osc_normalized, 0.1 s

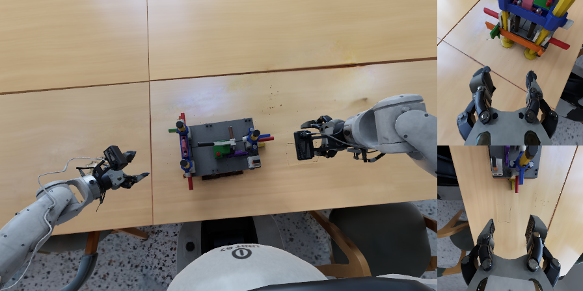R 364 -239 275, 14 34 -93, 99 5 16, 69. L 356 289 142, 42 -70 -58, -85 -53 2, 69. Camera 238 32 909, 20 -2 -98, -9 -100 0

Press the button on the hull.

done
